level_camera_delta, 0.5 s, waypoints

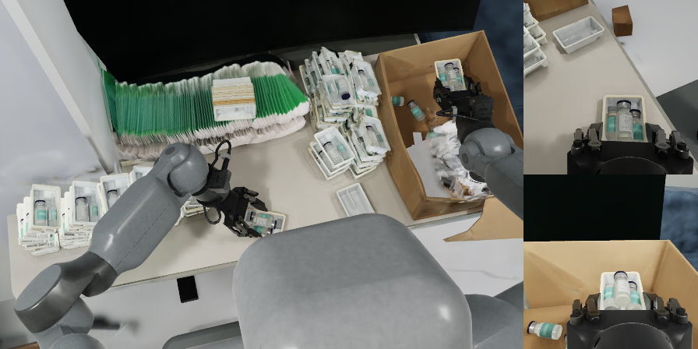R 448 1245 770, -1 50 87, 99 -11 7, 60. L 4 1329 435, 59 80 -13, -21 0 -98, 60. Camera 1350, 0 92 39, 100 0 0

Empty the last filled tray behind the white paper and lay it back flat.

R505522512500493487498 L501503499500500500497
